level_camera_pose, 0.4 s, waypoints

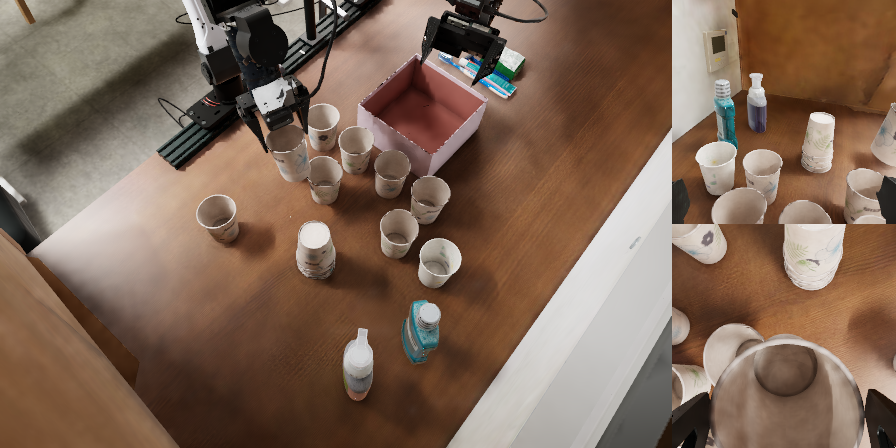R -87 675 514, 27 87 -42, -89 6 -45, 71. L 192 621 615, -45 2 -89, -89 -5 45, 91. Camera 871, 0 89 46, 100 0 0
R478669378527587458411506455071 L548655404455502411411495545091

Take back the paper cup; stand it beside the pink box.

R465676376507596474405498467065 L548655404455501411411498545092
